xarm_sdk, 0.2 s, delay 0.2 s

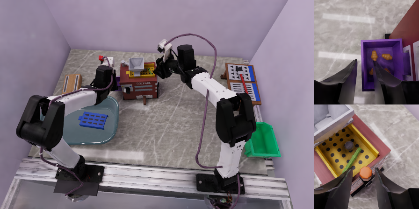R 474 2 185, 49 80 -36, 85 -52 0, 34. L 441 233 93, 83 10 -54, 11 -99 -1, 22. Camera -104 -37 849, 49 3 -87, 7 -100 1
right.set_servo_cartesian([473.9, 1.7, 185.0, -179.5, -68.8, 58.0])
right.set_gripper_position(337)
left.set_servo_cartesian([441.2, 233.0, 93.2, -179.3, -57.1, 5.7])
left.set_gripper_position(219)

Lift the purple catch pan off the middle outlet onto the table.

right.set_gripper_position(335)
left.set_servo_cartesian([446.3, 238.2, 91.3, -180.2, -57.0, 7.9])
left.set_gripper_position(216)
